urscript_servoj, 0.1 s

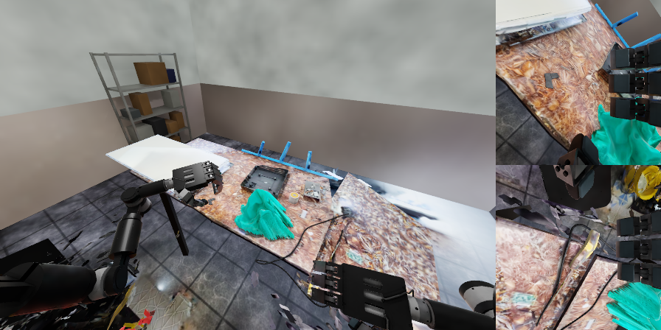R joints 49 -9 -93 -135 66 -7 -42, 201 -258 94, 24 -22 -94, -83 -54 -8, 65, tips -112 -57 136, -124 -130 138, -100 -151 138, -74 -168 130. L joints -108 -73 -119 80 -95 -86 -80, 582 165 148, 29 -9 -95, 78 -55 29, 46, tips -111 63 133, -111 116 134, -87 135 133, -63 154 127. Torso joints 258. Base. Camera 34 1 679, 83 0 -55, 0 -100 0
servoj([0.8472, -0.1570, -1.6266, -2.3623, 1.1517, -0.1283, -0.7323]) # right
rq_move(110) # right
set_thumb([-0.112, -0.057, 0.136]) # right
set_index([-0.124, -0.130, 0.138]) # right
set_middle([-0.100, -0.151, 0.138]) # right
set_ring([-0.074, -0.168, 0.130]) # right
servoj([-1.8903, -1.2717, -2.0725, 1.3876, -1.6573, -1.4955, -1.4036]) # left
rq_move(152) # left
set_thumb([-0.111, 0.063, 0.133]) # left
set_index([-0.111, 0.116, 0.134]) # left
set_middle([-0.087, 0.135, 0.133]) # left
set_ring([-0.063, 0.154, 0.127]) # left
set_torso([0.258])
set_base([0.000, 0.000, 0.0000])

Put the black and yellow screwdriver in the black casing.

rq_move(112) # right
set_index([-0.124, -0.131, 0.138]) # right
set_ring([-0.075, -0.168, 0.130]) # right
rq_move(153) # left
set_thumb([-0.111, 0.064, 0.132]) # left
set_middle([-0.086, 0.134, 0.133]) # left
set_ring([-0.064, 0.154, 0.127]) # left
set_base([0.010, -0.001, 0.0054])
